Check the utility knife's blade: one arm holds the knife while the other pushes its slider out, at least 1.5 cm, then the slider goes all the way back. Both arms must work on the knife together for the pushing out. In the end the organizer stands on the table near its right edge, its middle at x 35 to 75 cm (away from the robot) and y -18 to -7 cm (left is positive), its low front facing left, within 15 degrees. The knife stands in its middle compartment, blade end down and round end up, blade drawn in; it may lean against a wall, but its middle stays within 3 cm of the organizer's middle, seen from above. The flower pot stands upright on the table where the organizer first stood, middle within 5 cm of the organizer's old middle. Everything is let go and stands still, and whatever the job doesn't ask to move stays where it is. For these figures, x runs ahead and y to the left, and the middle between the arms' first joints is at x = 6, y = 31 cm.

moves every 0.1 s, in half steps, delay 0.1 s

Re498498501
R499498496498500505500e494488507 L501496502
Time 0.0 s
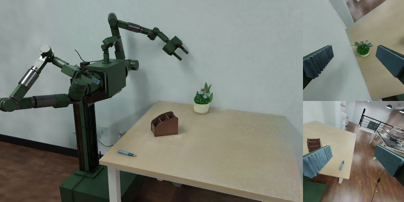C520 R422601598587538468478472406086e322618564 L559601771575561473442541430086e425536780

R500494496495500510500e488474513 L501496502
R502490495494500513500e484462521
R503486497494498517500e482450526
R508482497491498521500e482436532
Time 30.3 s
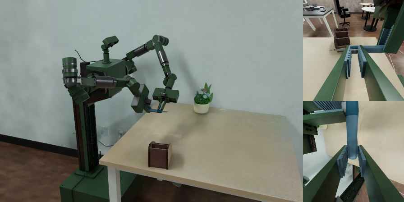C520 R493657641539579548472560425019e404582552 L508656638468546417406500535013e508567756

hold
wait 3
L494500502
L485500506
L483500506
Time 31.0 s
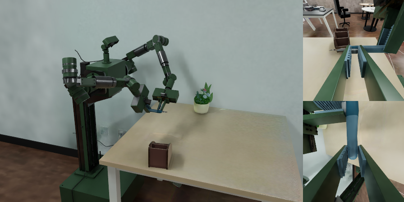C520 R492658642538579548473559424019e404582552 L508656639469546417406499534013e508566756

L487500505
L489500504
L486500503
L486500503
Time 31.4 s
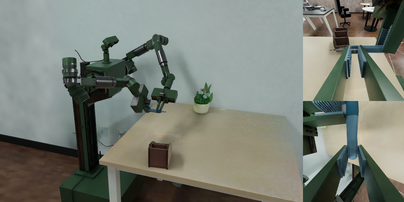C520 R491658642538579548473559424019e404582552 L506656640470546416406499534013e507565757

L487498505
L489498504
L492500503
L492500503
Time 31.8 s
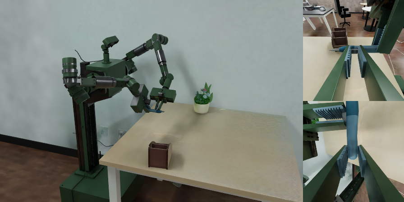C520 R491658642538579548473559424019e404582552 L504656640470546416406499534013e507564757

L491500503
L490500502
L492500501
L492500503
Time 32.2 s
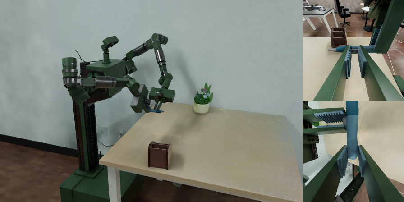C520 R491658642538579548473559424019e404582552 L503656641470546416406499534013e506564757

L492500503
L492500503
L492500503
L492500503e507500508
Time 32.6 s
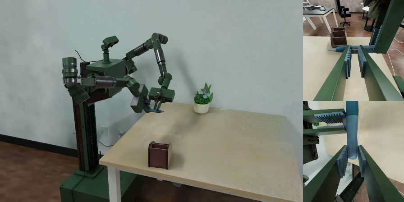C520 R491658642538579548473559424019e404582552 L502656642470546416406499533013e506563758

L492500503e507500508
L490498502
L490498502
L490500502
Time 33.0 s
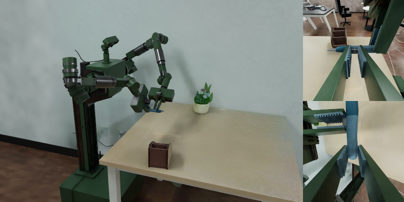C520 R491658643537579549474559424019e405582552 L502656642471546416405499532013e507563759

L490500502
L492498501
L494498500
L494498500
